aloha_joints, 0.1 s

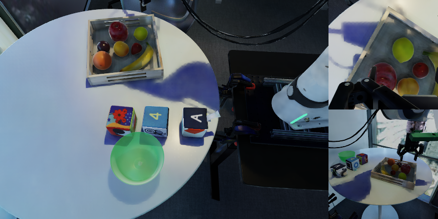R joints -34 26 11 -95 -4 122 -64, 613 -282 157, 1 1 -100, -68 74 0, 87. Camera 465 406 676, 2 -45 -89, -100 -7 1
[-0.601, 0.461, 0.191, -1.658, -0.075, 2.122, -1.120, 0.99]

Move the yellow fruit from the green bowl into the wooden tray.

[-0.589, 0.459, 0.193, -1.614, -0.082, 2.070, -1.114, 1.00]
